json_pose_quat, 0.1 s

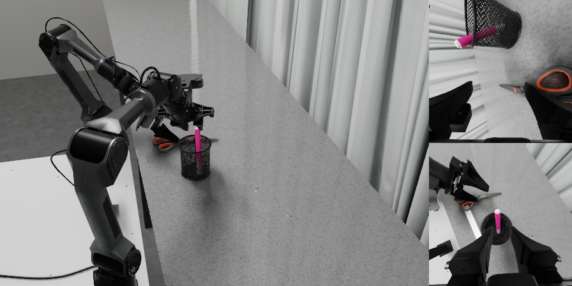R 243 -12 165, 35 44 -83, 89 -43 15, 34. L 240 135 71, 71 -47 -53, -46 27 -85, 99. Camera 26 -1061 808, 21 81 -55, 97 -26 0
{"right": {"position": [0.243, -0.012, 0.165], "rotation": [0.091, -0.798, -0.527, -0.279], "gripper": 0.034}, "left": {"position": [0.240, 0.135, 0.071], "rotation": [0.223, -0.425, 0.765, -0.429], "gripper": 0.099}}

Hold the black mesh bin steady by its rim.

{"right": {"position": [0.243, -0.006, 0.135], "rotation": [0.043, -0.817, -0.546, -0.178], "gripper": 0.033}, "left": {"position": [0.232, 0.112, 0.099], "rotation": [0.144, -0.448, 0.701, -0.536], "gripper": 0.100}}
